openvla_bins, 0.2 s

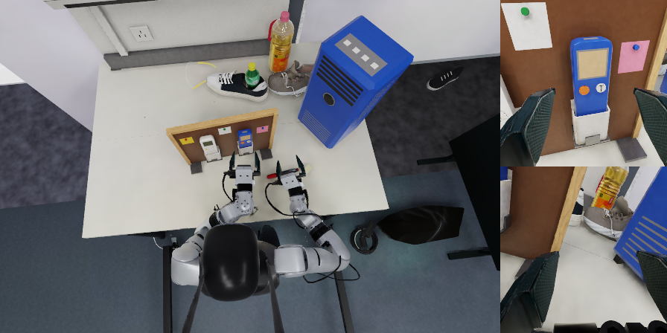R 136 -21 944, -18 -93 32, 91 -28 -30, 65. L -17 -39 865, 0 -94 34, 100 1 1, 65. Camera 1004, -1 -31 -95

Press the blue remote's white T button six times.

128 128 128 128 128 128 205 128 128 128 128 128 128 205
